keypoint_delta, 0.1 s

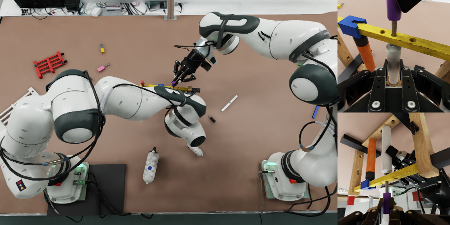R 30 861 470, -64 52 -57, 66 -2 -75, 14. L 25 968 455, -26 50 83, 95 -1 30, 22. Camera 1055, 0 94 34, 100 0 0

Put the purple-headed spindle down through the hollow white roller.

R501507499506499493488501514 L500500500479500494520500507
